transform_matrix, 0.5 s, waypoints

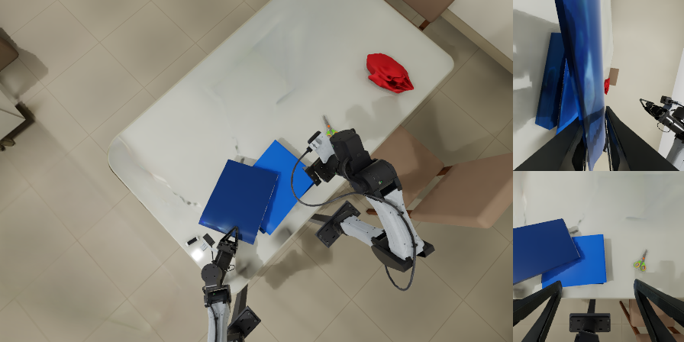R 279 -354 353, 47 1 -88, 1 -100 0, 98. L 297 12 168, 39 -87 -31, 22 -24 95, 23. Camera 313 -114 1086, 10 -10 -99, -70 -71 0
right matrix: 0.882 0.014 0.472 0.279 0.013 -1.000 0.006 -0.354 0.472 0.000 -0.882 0.353; gripper: 0.098
left matrix: 0.897 0.217 0.385 0.297 0.432 -0.244 -0.868 0.012 -0.094 0.945 -0.312 0.168; gripper: 0.023

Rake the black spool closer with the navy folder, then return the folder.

right matrix: 0.882 0.014 0.472 0.279 0.013 -1.000 0.007 -0.354 0.472 0.000 -0.882 0.353
left matrix: 0.995 0.027 0.097 0.283 0.100 -0.121 -0.988 -0.023 -0.015 0.992 -0.123 0.169; gripper: 0.000
